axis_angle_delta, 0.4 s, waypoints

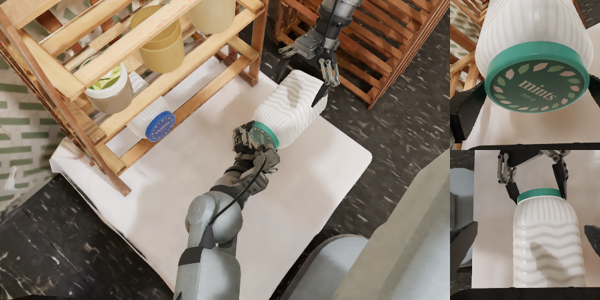R 355 -231 328, -4 58 -82, 99 -9 -11, 100. L 373 -164 206, 23 -85 -48, -85 6 -52, 88. Camera 179 222 1057, 26 -32 -91, -77 -63 0

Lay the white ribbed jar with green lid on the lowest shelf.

right position: 1.8 -1.5 3.9; rotation: -0.68 -0.16 0.71 3.0; gripper: 10.0
left position: 0.3 -3.0 -4.7; rotation: -0.51 0.80 0.31 27.8; gripper: 4.7
